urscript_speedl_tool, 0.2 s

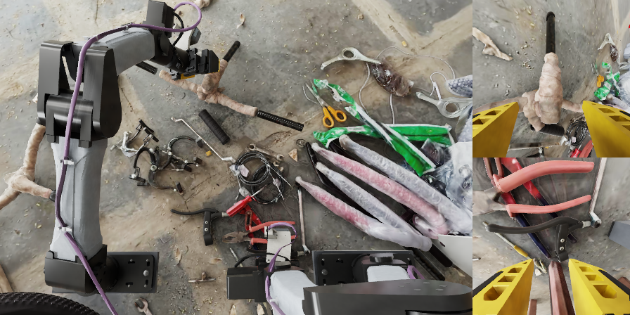R 101 718 -95, 10 99 0, 99 -10 -2, 45. L -94 690 446, 57 80 20, 82 -54 -16, 86. Camera 799, 0 97 26, 100 0 0

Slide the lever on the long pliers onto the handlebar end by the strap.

speedl(in_tool([0.001, -0.004, -0.001, 0.01, 0.02, 0.01]), a=5) # right
rq_move(132) # right
speedl(in_tool([0.000, 0.000, 0.000, 0.00, 0.00, 0.00]), a=5) # left
rq_move(21) # left
